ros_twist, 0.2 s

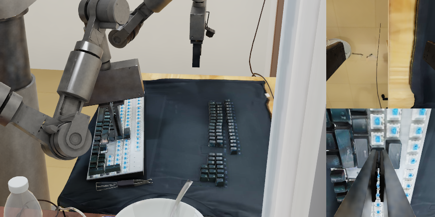R 314 -66 46, 17 3 -99, 97 15 17, 2. L 476 423 53, -1 0 -100, 2 -100 0, 94. Camera 573 -1208 713, -11 88 -46, 99 13 0

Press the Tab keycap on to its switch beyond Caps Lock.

right_twist: {linear: {x: 0.009, y: 0.002, z: 0.026}, angular: {x: 0.00, y: 0.00, z: 0.00}}
right_gripper: {position: 0.001}
left_twist: {linear: {x: 0.003, y: -0.027, z: 0.007}, angular: {x: 0.00, y: 0.01, z: -0.07}}
left_gripper: {position: 0.053}
